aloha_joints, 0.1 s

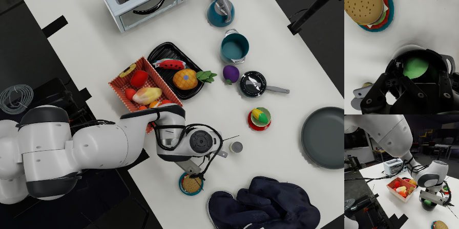R joints -24 27 -3 -118 3 145 -46, 524 -270 55, -1 1 -100, -28 96 1, 65. Camera 440 -251 1375, 6 9 -99, 84 -55 0
[-0.419, 0.463, -0.060, -2.065, 0.057, 2.525, -0.811, 0.74]

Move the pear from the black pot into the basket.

[-0.419, 0.488, -0.058, -2.048, 0.061, 2.547, -0.807, 0.73]
